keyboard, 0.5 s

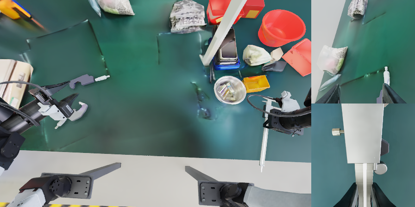R 435 567 93, -1 100 1, 95 1 -32, 16. L -293 423 190, 56 34 76, 24 81 -54, 45. Camera 624, -2 95 31, 100 2 0

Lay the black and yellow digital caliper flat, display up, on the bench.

R> a8 r1 w1 i2 e1 x16 L> d2 e1 x1
